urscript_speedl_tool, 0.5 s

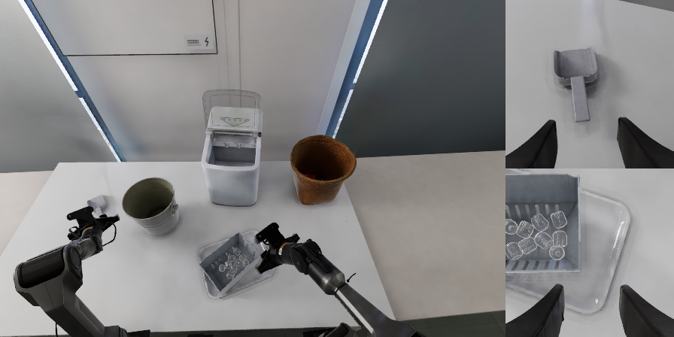R 70 776 302, -31 88 37, 76 0 65, 42. L -589 851 456, -43 53 73, 87 3 49, 47. Camera 939, 1 76 65, 100 -2 0

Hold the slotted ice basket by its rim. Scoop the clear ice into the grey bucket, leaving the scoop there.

speedl(in_tool([0.010, -0.006, 0.015, 0.03, -0.04, -0.03]), a=5) # right
rq_move(148) # right
speedl(in_tool([0.002, 0.000, 0.034, 0.01, 0.06, -0.01]), a=5) # left
rq_move(138) # left
